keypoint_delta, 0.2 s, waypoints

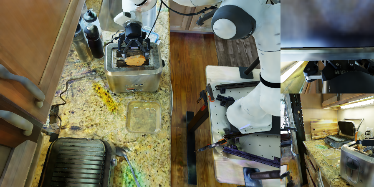R -21 639 480, 6 30 -95, 100 -3 5, 78. Camera 850, 0 89 45, 100 0 0

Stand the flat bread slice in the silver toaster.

R498501497493526511502531511
